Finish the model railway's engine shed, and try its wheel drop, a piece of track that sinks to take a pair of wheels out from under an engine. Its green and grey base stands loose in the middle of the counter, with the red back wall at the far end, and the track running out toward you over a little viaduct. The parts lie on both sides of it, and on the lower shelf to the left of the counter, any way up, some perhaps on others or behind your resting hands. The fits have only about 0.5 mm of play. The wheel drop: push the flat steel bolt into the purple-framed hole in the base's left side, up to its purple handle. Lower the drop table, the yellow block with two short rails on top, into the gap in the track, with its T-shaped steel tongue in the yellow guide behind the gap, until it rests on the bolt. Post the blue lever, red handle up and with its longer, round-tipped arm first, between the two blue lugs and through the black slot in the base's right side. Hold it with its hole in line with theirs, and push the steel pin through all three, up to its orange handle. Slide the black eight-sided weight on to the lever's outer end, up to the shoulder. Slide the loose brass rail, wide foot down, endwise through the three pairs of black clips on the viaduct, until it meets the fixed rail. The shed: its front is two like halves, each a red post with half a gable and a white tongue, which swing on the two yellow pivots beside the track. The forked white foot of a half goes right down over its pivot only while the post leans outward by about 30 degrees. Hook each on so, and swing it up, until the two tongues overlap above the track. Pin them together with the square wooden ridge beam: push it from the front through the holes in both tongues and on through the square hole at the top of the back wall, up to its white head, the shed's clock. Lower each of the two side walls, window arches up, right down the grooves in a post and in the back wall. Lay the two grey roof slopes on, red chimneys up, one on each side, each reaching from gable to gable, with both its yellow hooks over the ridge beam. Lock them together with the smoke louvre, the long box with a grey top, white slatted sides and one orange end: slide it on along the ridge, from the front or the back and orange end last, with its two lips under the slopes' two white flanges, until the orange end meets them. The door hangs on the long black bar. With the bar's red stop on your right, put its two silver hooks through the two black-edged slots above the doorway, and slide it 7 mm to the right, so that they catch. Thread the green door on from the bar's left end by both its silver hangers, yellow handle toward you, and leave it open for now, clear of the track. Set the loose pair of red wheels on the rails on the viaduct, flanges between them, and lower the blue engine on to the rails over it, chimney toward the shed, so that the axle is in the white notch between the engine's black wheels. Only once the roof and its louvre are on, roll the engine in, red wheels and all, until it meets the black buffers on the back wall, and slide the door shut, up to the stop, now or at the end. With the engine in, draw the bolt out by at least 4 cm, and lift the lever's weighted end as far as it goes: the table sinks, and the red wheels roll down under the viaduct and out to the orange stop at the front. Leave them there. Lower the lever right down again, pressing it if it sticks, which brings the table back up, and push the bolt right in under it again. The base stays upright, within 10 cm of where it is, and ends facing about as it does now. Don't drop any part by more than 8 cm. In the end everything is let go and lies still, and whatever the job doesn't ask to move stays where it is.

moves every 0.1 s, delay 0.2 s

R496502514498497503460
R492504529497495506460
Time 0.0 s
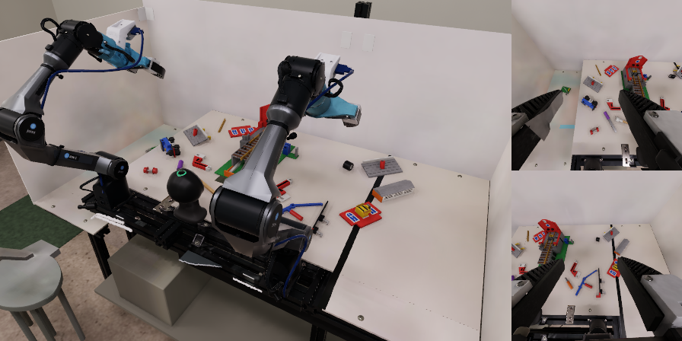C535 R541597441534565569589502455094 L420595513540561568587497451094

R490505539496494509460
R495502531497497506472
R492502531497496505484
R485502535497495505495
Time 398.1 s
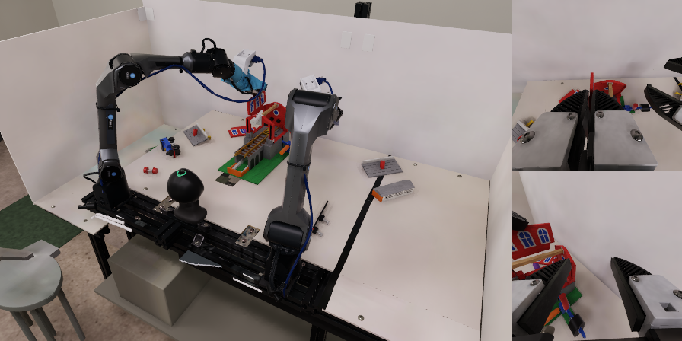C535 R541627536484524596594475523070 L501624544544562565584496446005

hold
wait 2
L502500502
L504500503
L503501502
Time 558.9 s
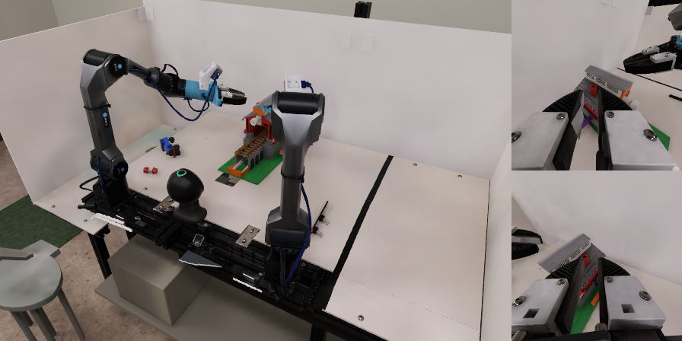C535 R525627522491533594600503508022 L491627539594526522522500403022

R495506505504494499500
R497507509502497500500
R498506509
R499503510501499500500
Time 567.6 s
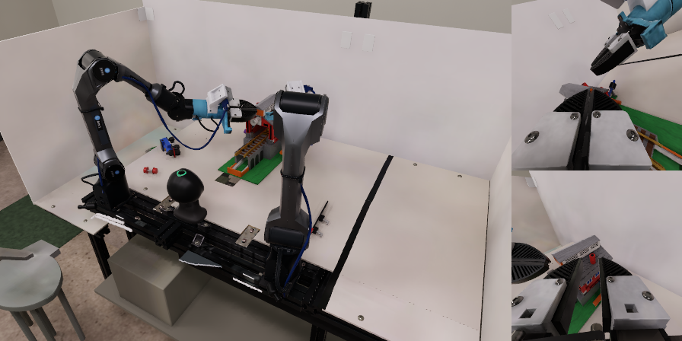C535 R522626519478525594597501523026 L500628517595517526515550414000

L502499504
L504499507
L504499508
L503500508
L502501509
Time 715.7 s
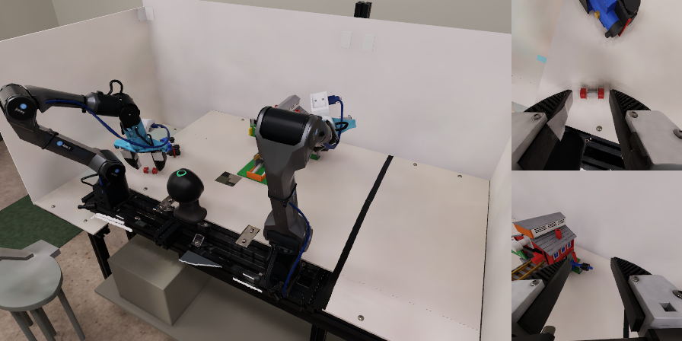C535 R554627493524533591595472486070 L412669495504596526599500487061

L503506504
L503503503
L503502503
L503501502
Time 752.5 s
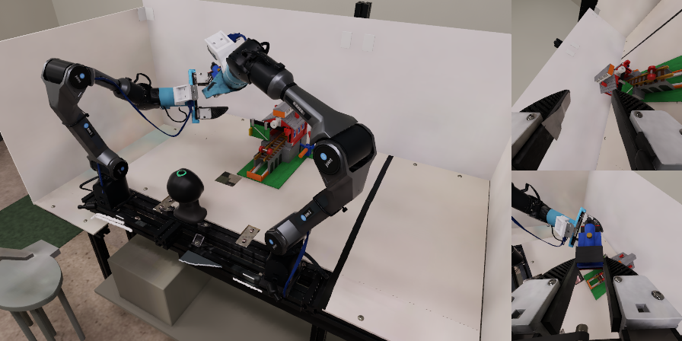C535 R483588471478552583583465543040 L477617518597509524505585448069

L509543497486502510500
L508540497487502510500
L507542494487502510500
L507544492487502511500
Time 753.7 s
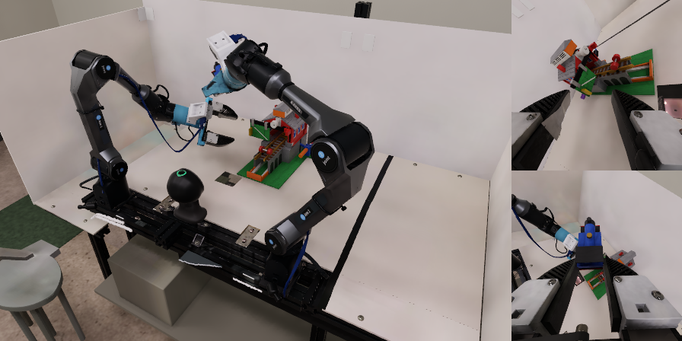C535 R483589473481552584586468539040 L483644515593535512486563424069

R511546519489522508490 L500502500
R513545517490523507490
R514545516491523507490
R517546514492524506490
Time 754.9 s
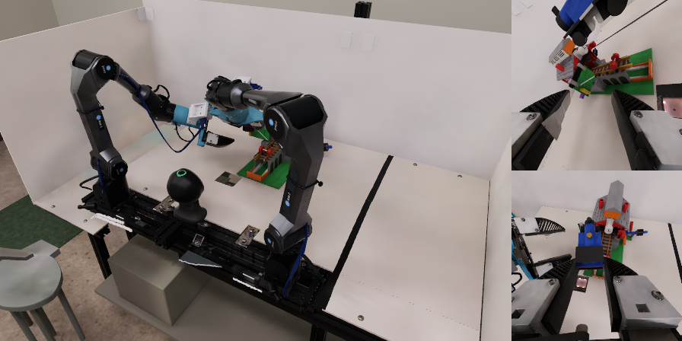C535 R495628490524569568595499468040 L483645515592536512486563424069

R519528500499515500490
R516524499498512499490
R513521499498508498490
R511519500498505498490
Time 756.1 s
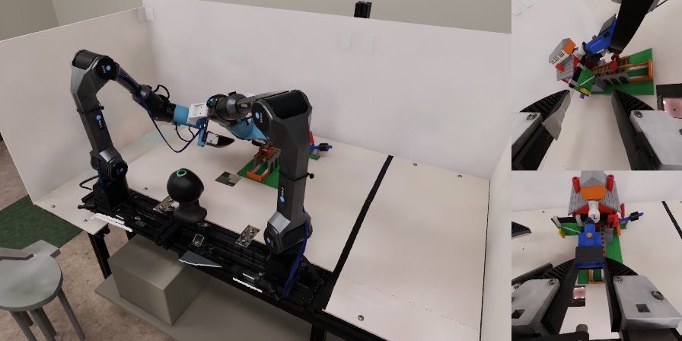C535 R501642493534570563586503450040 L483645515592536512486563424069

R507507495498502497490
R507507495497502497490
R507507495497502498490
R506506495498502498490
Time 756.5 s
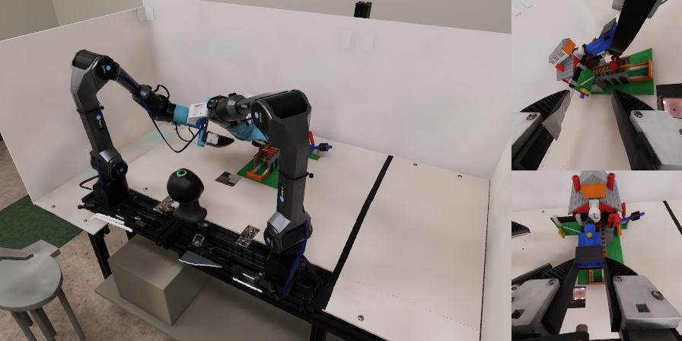C535 R501643494534570563586503450040 L483645515592536512486563424069

R505504496
R503503497
R502501499
hold
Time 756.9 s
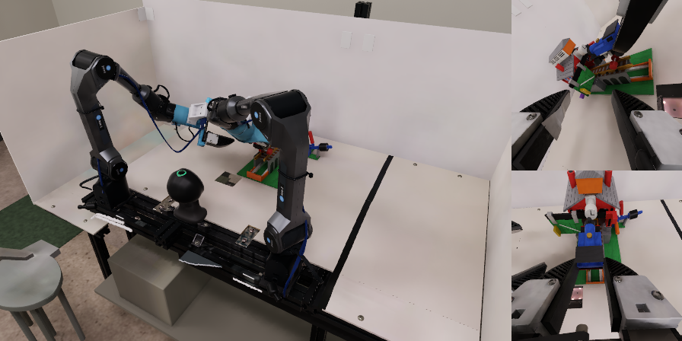C535 R503644493536570562586501449040 L483645515592536512486563424069

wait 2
R500502500
R501505501
R500505501
R500507502
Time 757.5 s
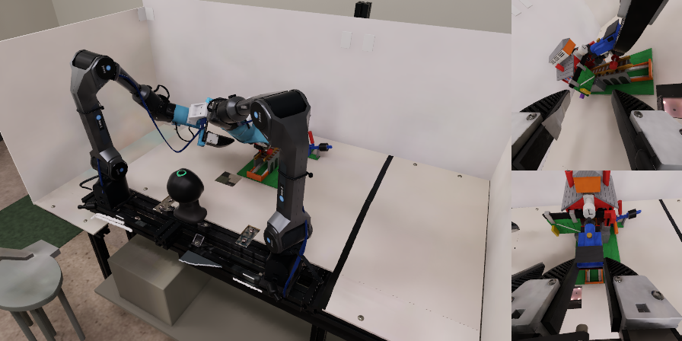C535 R503644492537570561585500448040 L483645515592536512486563424069

R499507503499499501490
R499506504
R498504503
R498502502
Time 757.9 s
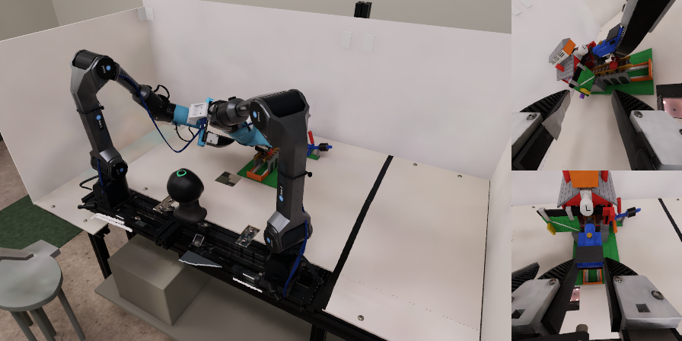C535 R504647492538570560585499447040 L483645515592536512486563424069

R497501502
R497501502
R497501501
R497500502
R498500501
hold
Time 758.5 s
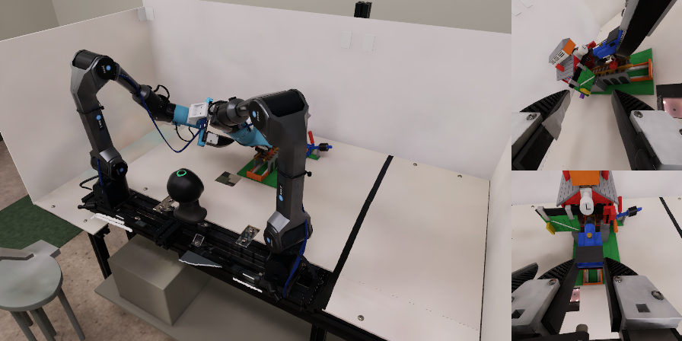C535 R504647493537571560585499448040 L483645515592536512486563424069

hold
hold
hold
hold
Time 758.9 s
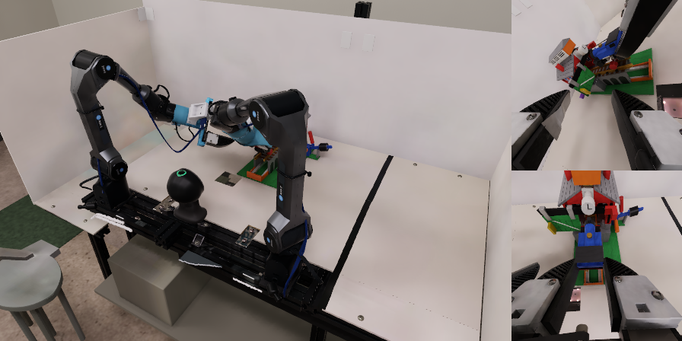C535 R504647493537571560586500448040 L483645515592536512486563424069

R499502500
R498504500
R498507500
R498508500
R499507500
R500505500
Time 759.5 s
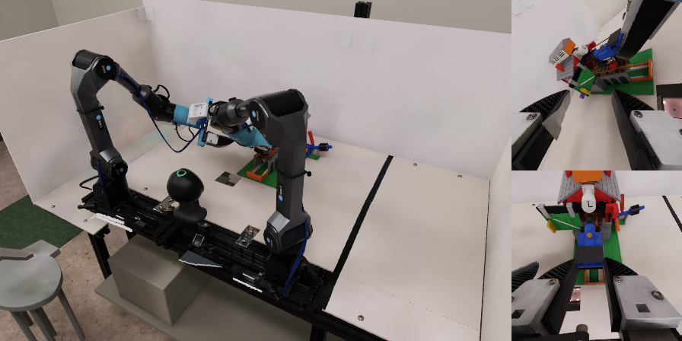C535 R503649493536571560586500448040 L483645515592536512486563424069

R500504501
R499503501
R499503501
R500503500
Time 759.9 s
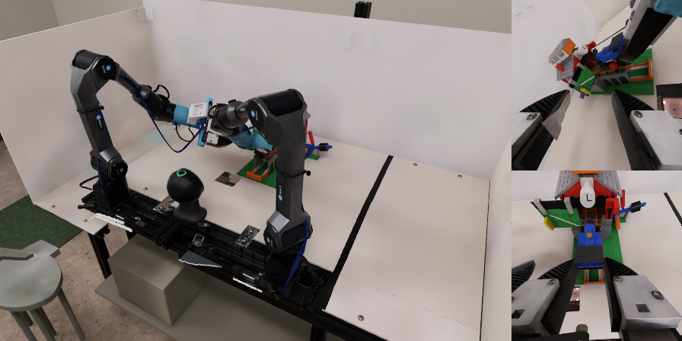C535 R503650493536571560585500448040 L483645515592536512486563424069

R500503500
R500504500
R500504501
R500504501
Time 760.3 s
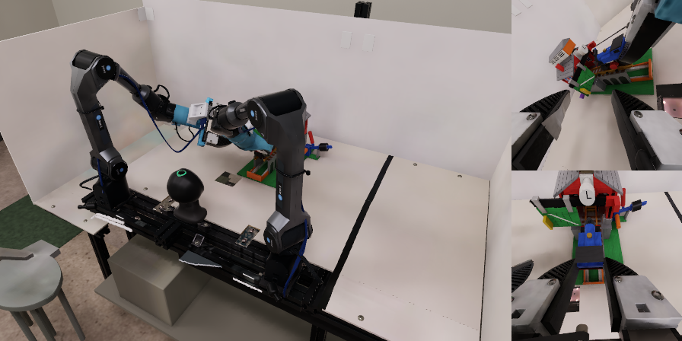C535 R503651493536571560585500448040 L483645515592536512486563424069

R500503501
hold
hold
hold
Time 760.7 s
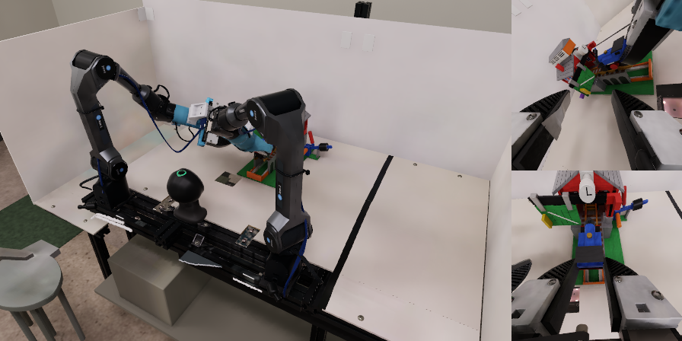C535 R503652493536571560585500448040 L483645515592536512486563424069

hold
hold
hold
hold
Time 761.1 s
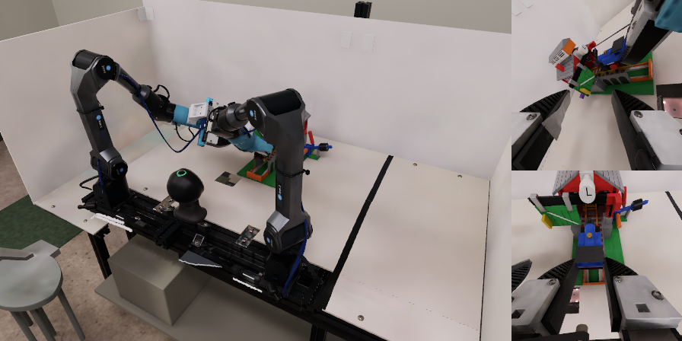C535 R503652493537571560586500448040 L483645515592536512486563424069

hold
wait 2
R500500499500500499514
R500500499500500499513
R500500499500500500511
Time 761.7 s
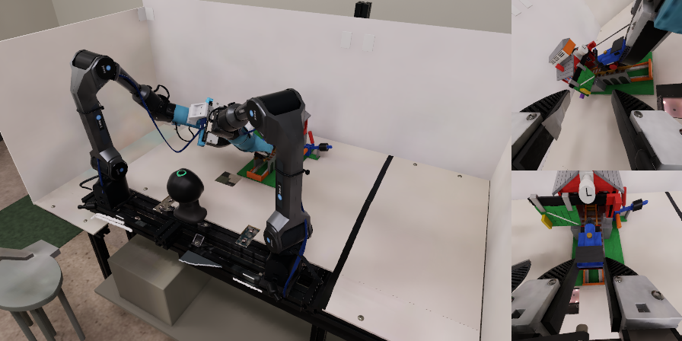C535 R504652493537571560585500448040 L483645515592536512486563424069

hold
hold
hold
hold
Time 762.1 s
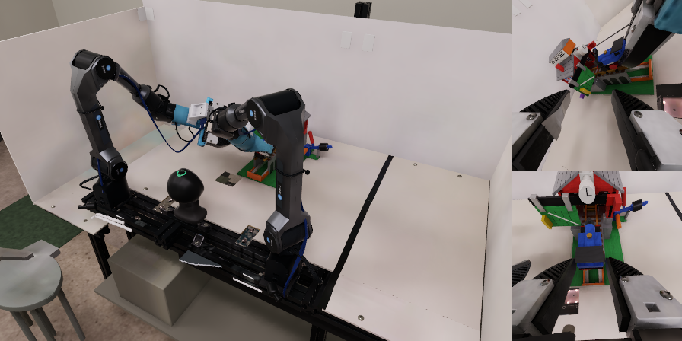C535 R504652493537571561586500448051 L483645515592536512486563424069

R495490492
R491480484
R488468480500498503500
R488459480501496505500
R491465488502491510460
R494474496503487515460
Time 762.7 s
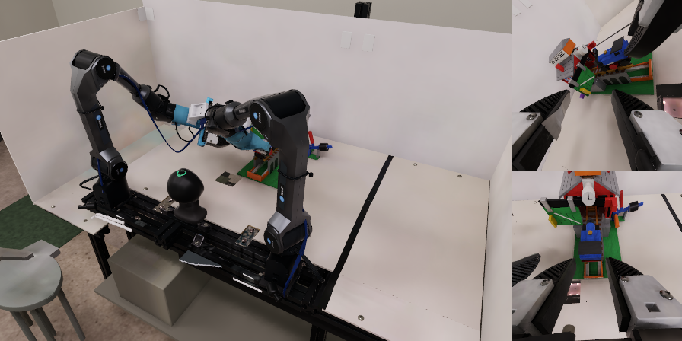C535 R501647488535571561586501449051 L483645515592536512486563424069

R498482499505484517463
R499486498508482517482
R502489493512482515500
R503490490515482515500
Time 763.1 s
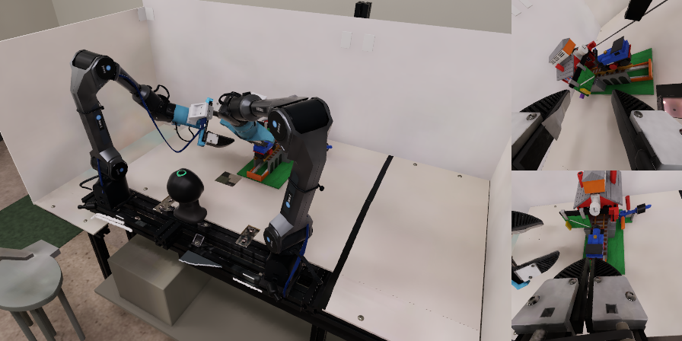C535 R500638486516573567591516461001 L483645515592536512486563424069

R503500488518485514500
R501507487521488513500
R497515495520491512500
R494507501515497507500
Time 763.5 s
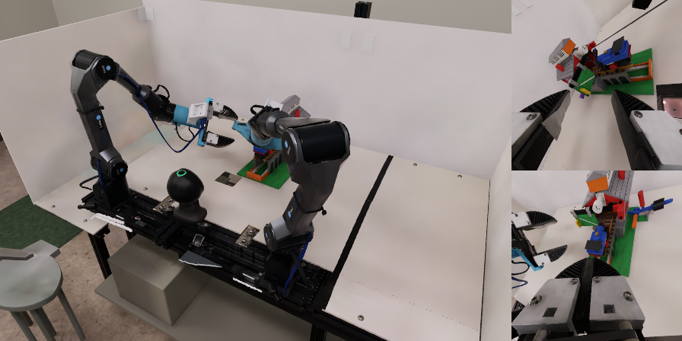C535 R503639481493564577592534480000 L483645515592536512486563424069

R489501508514498504500
R494499509511502501500
R498506510511505500500
R501509509510505500500
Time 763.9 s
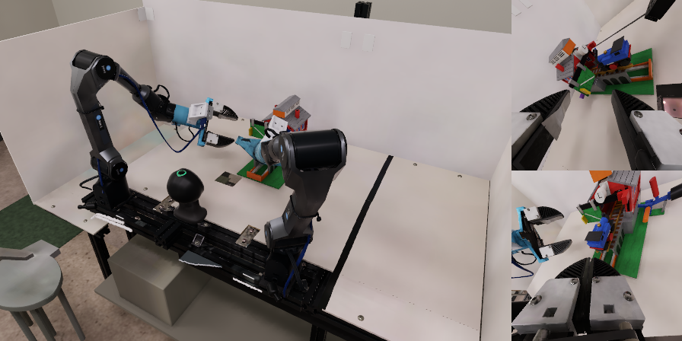C535 R501645479482553583589544491000 L483645515592536512486563424069

R501505508508504500500
R500500511507502500500
R500498513506502500500
R500498514505502501500
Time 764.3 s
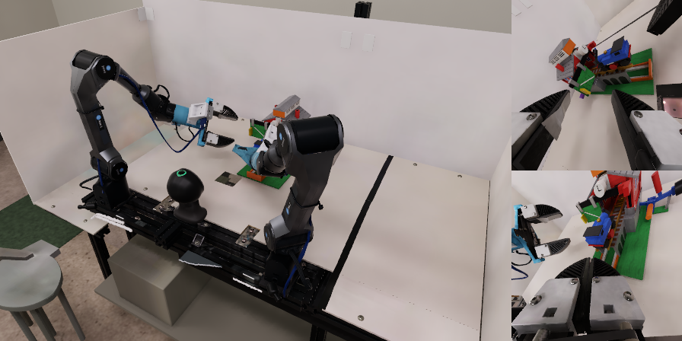C535 R499650480484547587589545492000 L483645515592536512486563424069

R499498513504501500500
R499497512504501500500
R498495513505501500500
R498493514505501501500
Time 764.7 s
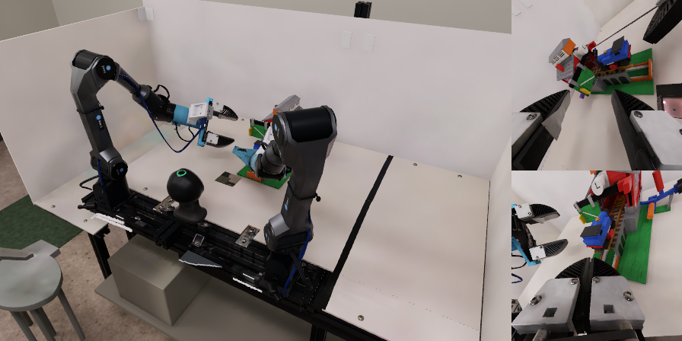C535 R499652483486546588589545491000 L483645515592536512486563424069

R498491512505501501500
R499490510505501501500
R500490508505501501500
R500490507504501501500
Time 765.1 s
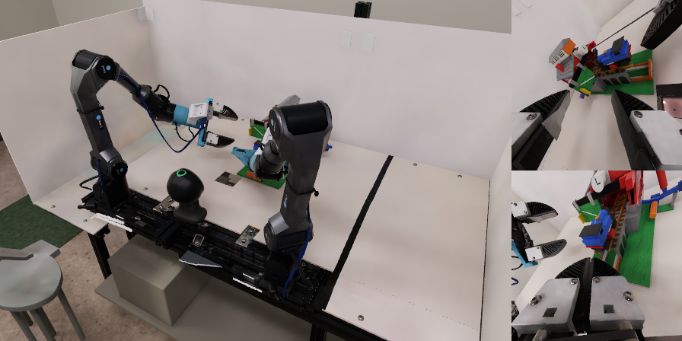C535 R499653484486545588589545491000 L483645515592536512486563424069

R500491506504501501500
R500491506504501500500
R501492505503501500500
R501495504
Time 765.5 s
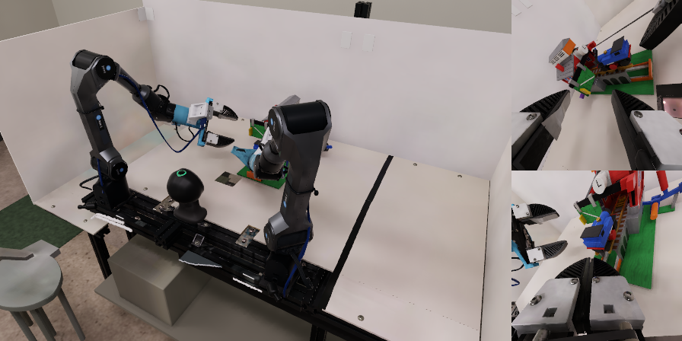C535 R498653485486544589589545492000 L483645515592536512486563424069

R501498502
hold
hold
hold
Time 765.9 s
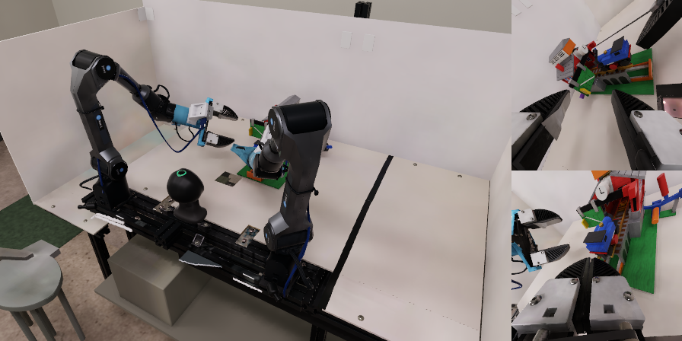C535 R498651486486542590589546492000 L483645515592536512486563424069

hold
R503500503
R505501506
R506501508
R506501508
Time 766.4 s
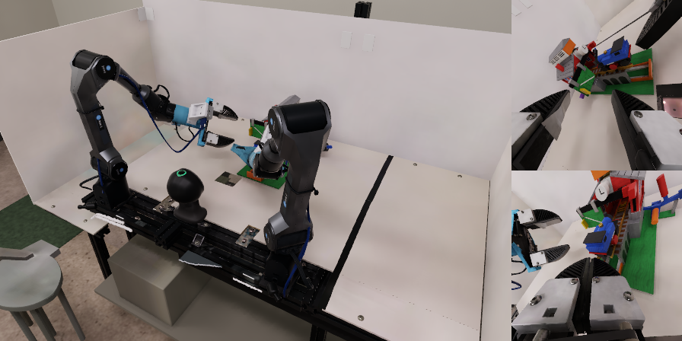C535 R498651487487542590589545492000 L483645515592536512486563424069

R507500512501503498500
R509500516502506496500
R513500520503509494500
R515500521504511494500
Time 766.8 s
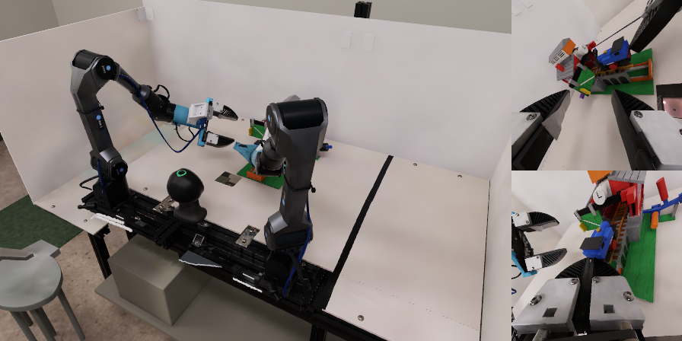C535 R500651490487542590589545492000 L483645515592536512486563424069

R516500522504511494500
R517500522504511494500
R517500522503510494500
R516499521503510494500
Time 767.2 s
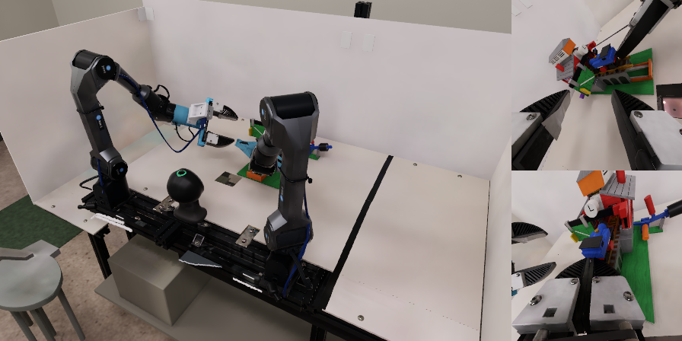C535 R505652498502538592591538482000 L483645515592536512486563424069

R511500514502507496500
R509499512502506497500
R508500511502505497500
R507500509502504498500
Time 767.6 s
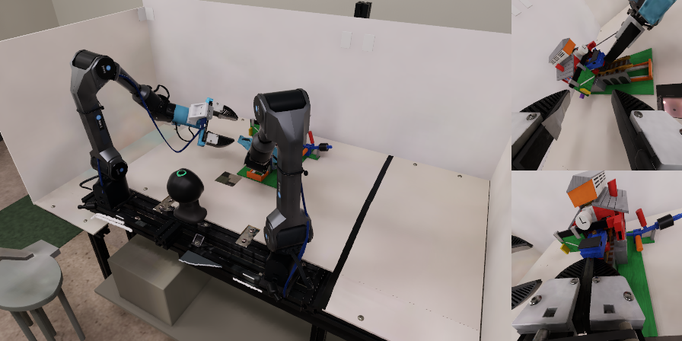C535 R510652504513535593591533474000 L483645515592536512486563424069

R507500508501504498500
R506499507501503498500
R507499507501503498500
R505499504
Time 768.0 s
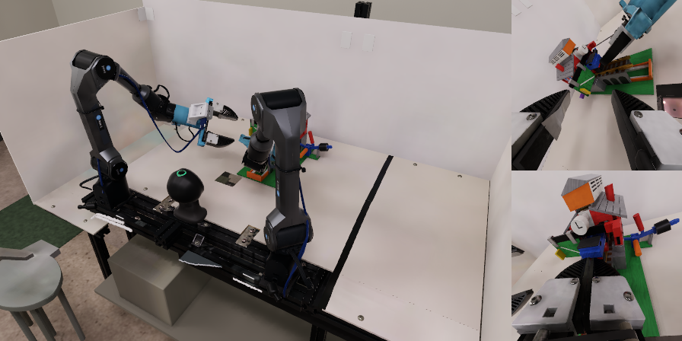C535 R512652508519533593590531471000 L483645515592536512486563424069

R505500504501502499500
R506500506501503499500
R507500507501503499500
R505499505
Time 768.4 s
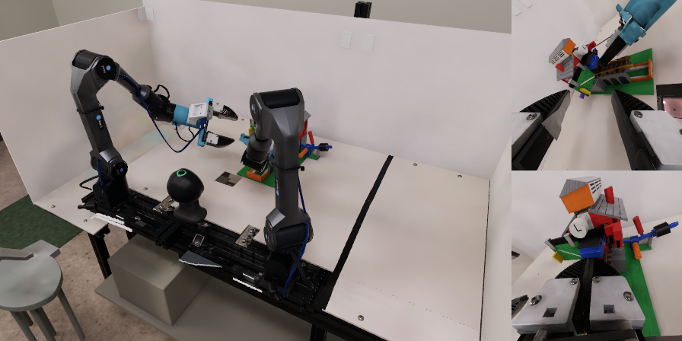C535 R513652509521532593590530469000 L483645515592536512486563424069

R504499502
R504499500
R504500500
R504500500
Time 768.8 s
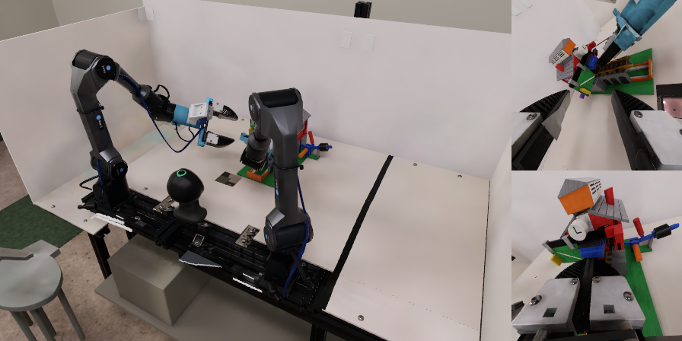C535 R513652511522531592590530468000 L483645515592536512486563424069

R503500500
hold
hold
hold
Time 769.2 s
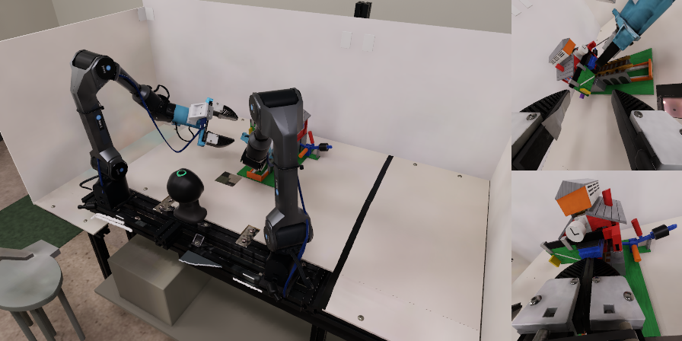C535 R514652511523531592590530468000 L483645515592536512486563424069

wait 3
R502500503501501499500
R504500506501503498500
R505499508501503498500
R507499509501504498500
R507499509501504498500
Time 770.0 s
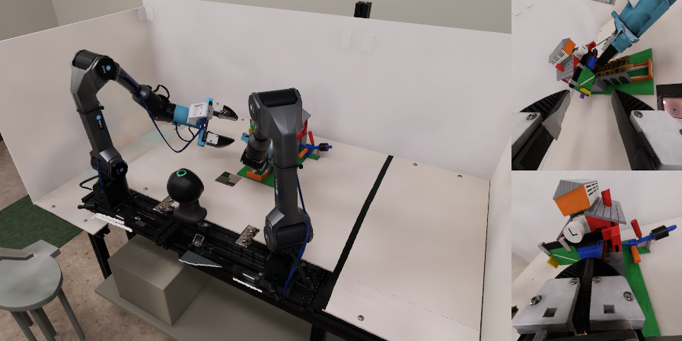C535 R515652512525530592590529466000 L483645515592536512486563424069

R508499509501504497500
R508499509501504497500
R508499509501504498500
R507499509501503498500
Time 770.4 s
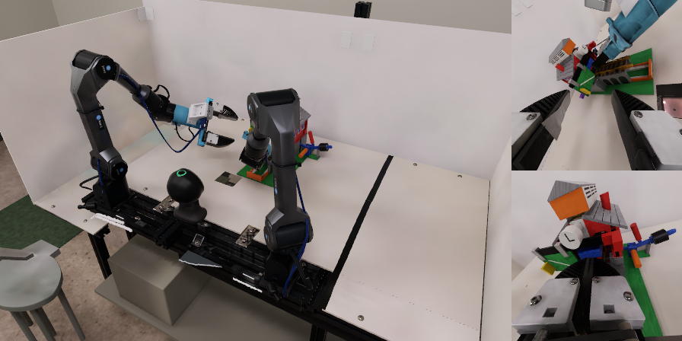C535 R517652515529528592589527463000 L483645515592536512486563424069

R507499509501503498500
R506499507501503498500
R505499505
R504499504
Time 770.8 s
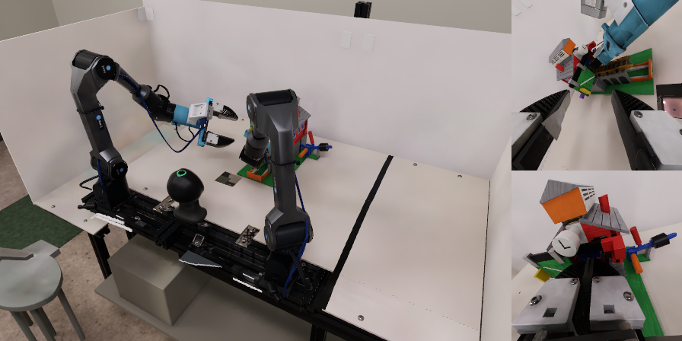C535 R519652518532526591588526461000 L483645515592536512486563424069

R504499504
R503500504
R502500504
R502500504499501499500
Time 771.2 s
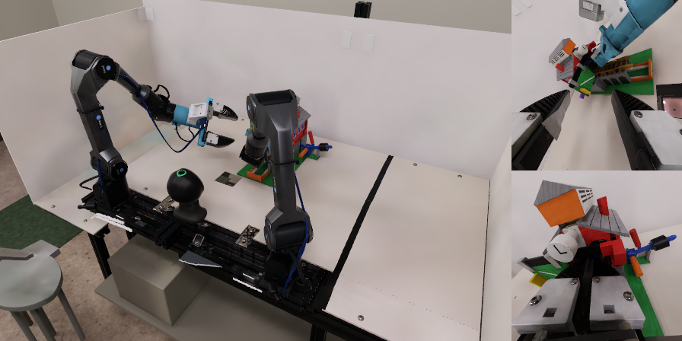C535 R520652519534525591588526460000 L483645515592536512486563424069

R501500503
R500501502
hold
hold
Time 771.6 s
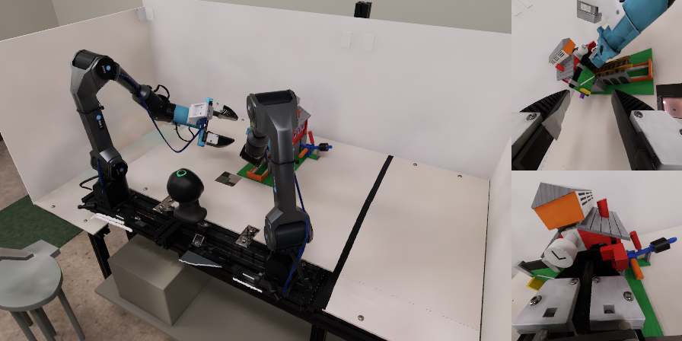C535 R521652521535525590588525459000 L483645515592536512486563424069

hold
hold
hold
hold
hold
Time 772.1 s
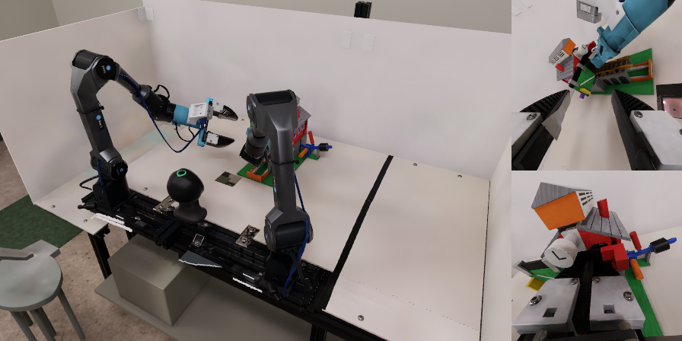C535 R521652521535525590588525459000 L483645515592536512486563424069

hold
R496501495499498501500
R491501490499497501500
R486502481498494503500
R483500476498493505500
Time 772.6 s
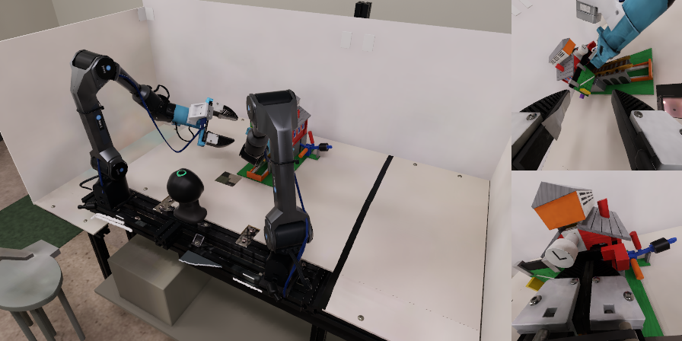C535 R521652520535526590588525459000 L483645515592536512486563424069

R482497478499492505500
R483495482500492504500
R485495484500493503500
R487496486500494503500
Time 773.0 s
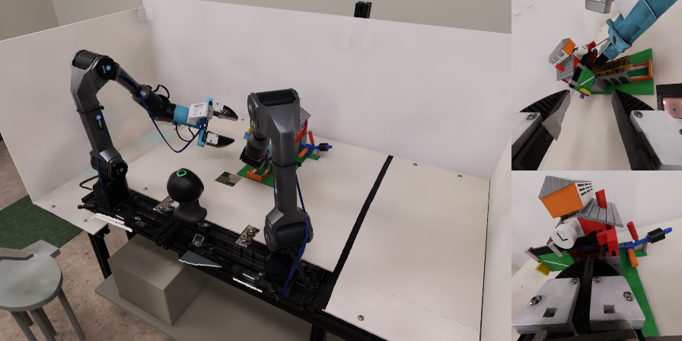C535 R518653514529530591589527462000 L483645515592536512486563424069

R488496488500494503500
R489496489500495503500
R489496489500495502500
R490497490500495502500
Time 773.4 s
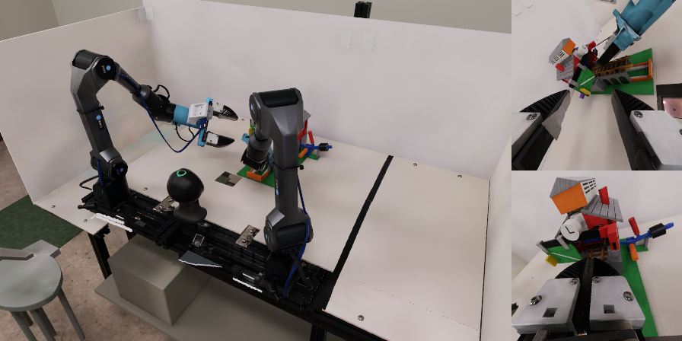C535 R515653510524532592589529466000 L483645515592536512486563424069

R490497490500495502500
R491497492500496502500
R494497494501497501500
R495497496
